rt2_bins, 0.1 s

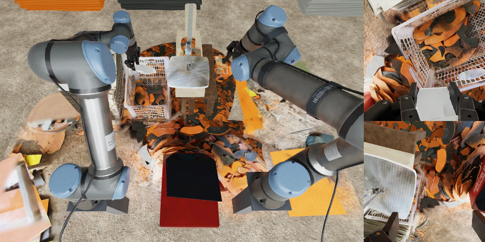R 486 -229 239, 18 27 -94, -95 -20 -24, 88. L 693 253 51, 0 1 -100, 93 -36 0, 43. Camera -171 -28 936, 49 1 -87, 0 -100 -2

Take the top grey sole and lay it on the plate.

0 134 140 117 137 136 111 0 121 107 130 128 128 126 247
